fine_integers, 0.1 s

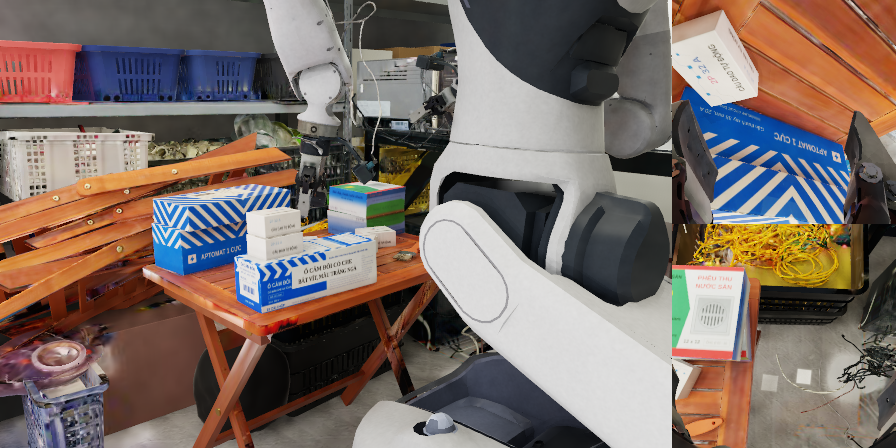R 461 -256 268, 81 9 -57, 11 -99 1, 126. L 393 146 110, 10 10 -99, -70 71 0, 83. Camera -499 786 334, 76 -61 -22, -62 -78 0
46093,-25611,26779,-27434,-1522,-14283,12620,39292,14636,11018,-11474,27867,839,8338

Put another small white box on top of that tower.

46094,-25611,26780,-27434,-1522,-14284,12620,41018,12587,9228,-13040,27207,928,8308
